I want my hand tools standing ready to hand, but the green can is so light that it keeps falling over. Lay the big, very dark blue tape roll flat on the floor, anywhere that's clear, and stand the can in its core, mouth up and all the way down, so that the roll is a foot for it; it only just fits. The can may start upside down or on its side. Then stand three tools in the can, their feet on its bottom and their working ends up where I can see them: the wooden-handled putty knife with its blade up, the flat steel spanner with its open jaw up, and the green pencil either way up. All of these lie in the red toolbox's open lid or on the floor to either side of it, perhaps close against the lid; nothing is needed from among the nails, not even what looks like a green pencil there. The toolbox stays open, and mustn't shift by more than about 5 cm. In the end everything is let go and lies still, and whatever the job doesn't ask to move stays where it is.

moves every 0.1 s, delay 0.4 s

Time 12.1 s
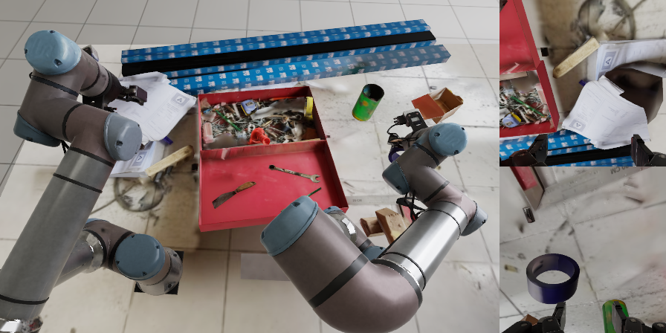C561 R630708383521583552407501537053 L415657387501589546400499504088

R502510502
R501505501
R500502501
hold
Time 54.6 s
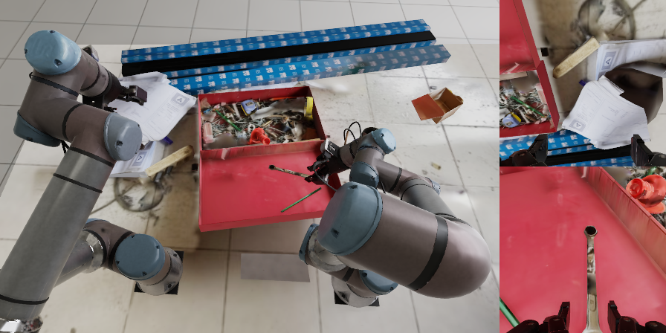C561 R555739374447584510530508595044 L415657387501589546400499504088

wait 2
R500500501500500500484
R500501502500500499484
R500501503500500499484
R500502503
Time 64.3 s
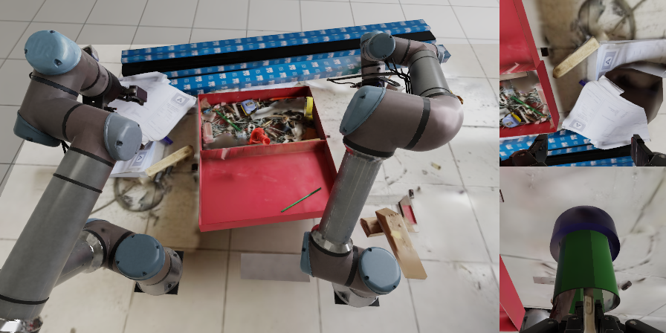C561 R616718409513569429599499517014 L415657387501589546400499504088

R499501500500500500512
hold
hold
hold
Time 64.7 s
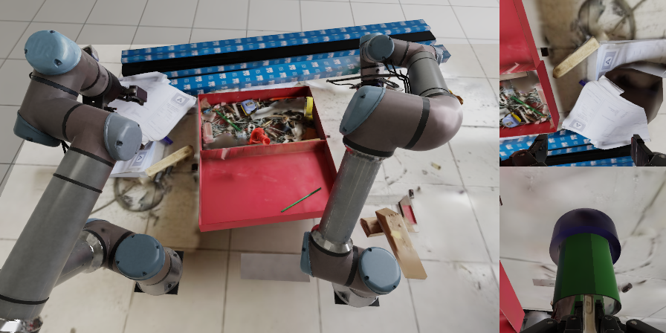C561 R616719409513569429599499517028 L415657387501589546400499504088

hold
hold
hold
R499492505
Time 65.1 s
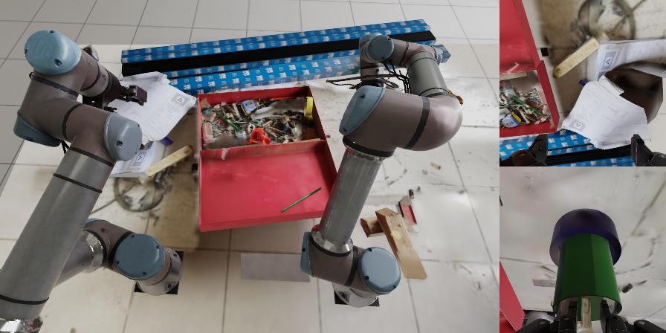C561 R615719409513569429599499517027 L415657387501589546400499504088

R498485511
R496472521
R495462529
R483455513501496506500
R472452495502492512500
R460458472504481528500
R452462455507472541500
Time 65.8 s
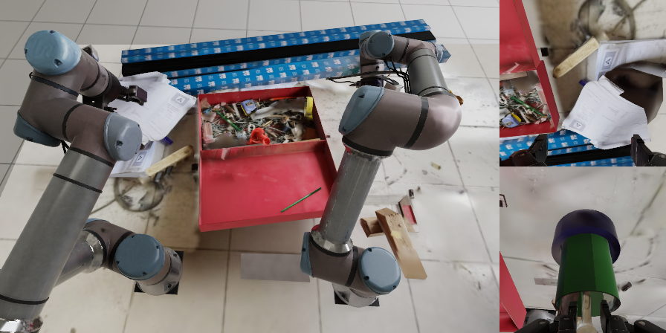C561 R615716411513569429599499517027 L415657387501589546400499504088

R444473439509463550511
R439482429512457556511
R435494422515454556511
R433503418517453555511
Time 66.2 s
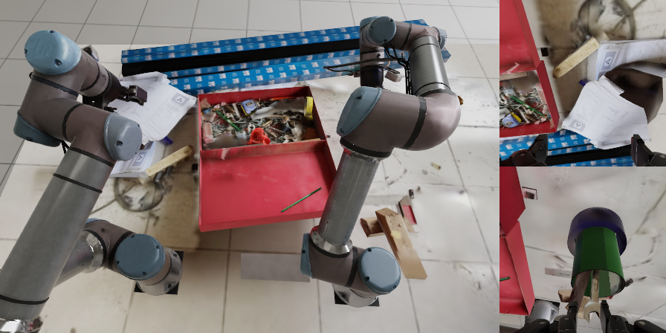C561 R608705410510572431596512526027 L415657387501589546400499504088

R434516418520452552500
R434527418522451550500
R438541423524450548500
R440552427527449546500
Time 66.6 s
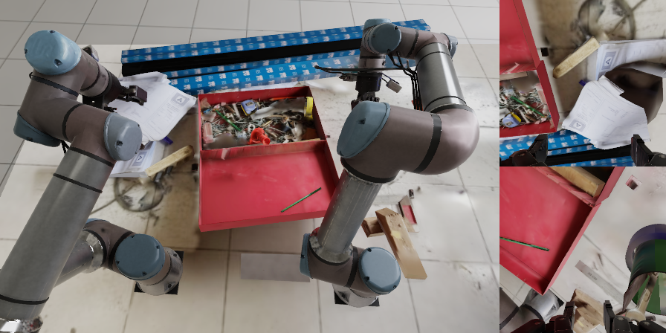C561 R594701396499579439572543555036 L415657387501589546400499504088

R446565435530447544500
R451575441533446543500
R461577453531451537500
R468577463528457531500
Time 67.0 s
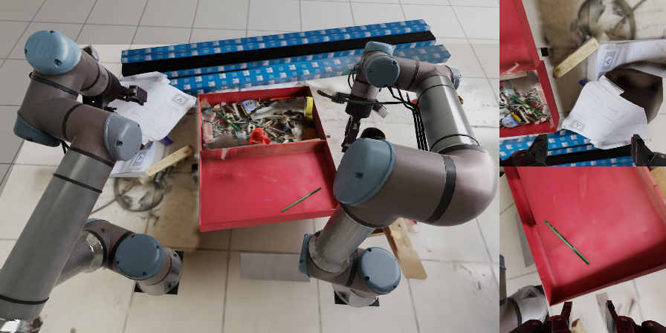C561 R578706377485586450522552583039 L415657387501589546400499504088

R478562474520470521500
R485547483513481513500
R491530490508490507500
R495517495504495503500
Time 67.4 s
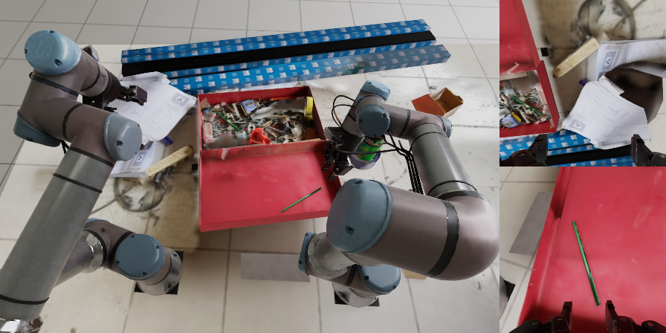C561 R565726361471589465463523590039 L415657387501589546400499504088

R498509498502498501500
R499504499
hold
hold
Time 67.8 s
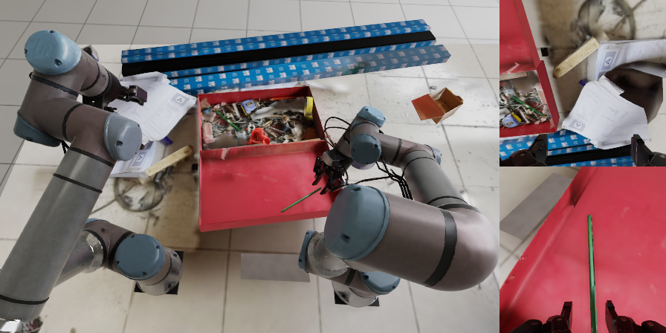C561 R562736358466589470448509585039 L415657387501589546400499504088

hold
hold
hold
R500500501500500500482
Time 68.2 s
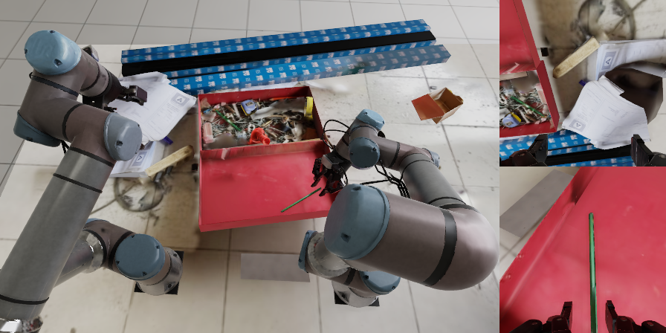C561 R561738357466589471447508585039 L415657387501589546400499504088

R500501501500500500482
R499502502500500500482
R499503502
R499503503500500500491
R499503503
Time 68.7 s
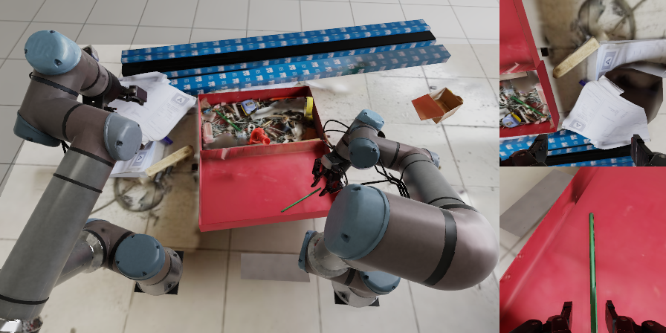C561 R561738357466589471447508585039 L415657387501589546400499504088

R498503503
R498503503
R498503502
R499503502
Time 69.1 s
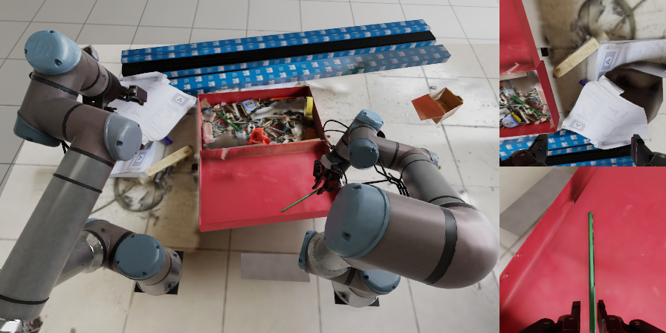C561 R561738358466590471447508584020 L415657387501589546400499504088

R500503501
R500504501
R500503500
R500503500
